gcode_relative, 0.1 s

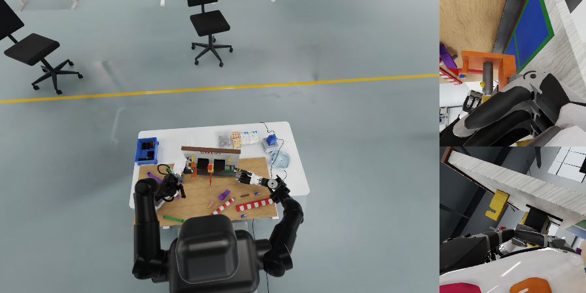R 476 -121 200, 35 80 48, 46 30 -84, 0, tips -23 133 184, -25 158 191, -32 130 140, -50 131 137, -69 135 136. L 497 123 204, 24 -71 -67, 97 22 12, 31, tips 26 122 190, 26 173 196, 33 132 138, 50 134 137, 68 137 134. Camera 8 -25 1314, 49 -1 -87, -2 -100 0

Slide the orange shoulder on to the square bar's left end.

T2 G91 G1 X-0.1 Y0.5 Z-0.1 A-0.1 B0.0 C-0.1 S0.0
